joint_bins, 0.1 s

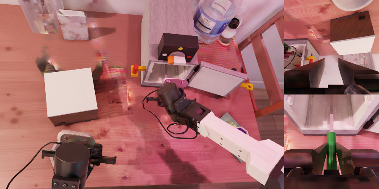R joints 38 125 98 -28 29 34, 473 -28 87, 68 -6 -74, -7 -100 2, 18. L joints -11 54 54 -43 -1 -1, 282 250 221, 70 -12 -71, 16 99 0, 26. Camera 147 201 847, 38 -16 -91, -6 -99 15

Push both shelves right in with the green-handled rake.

131 122 117 133 129 131 0 128 128 128 128 128 128 73
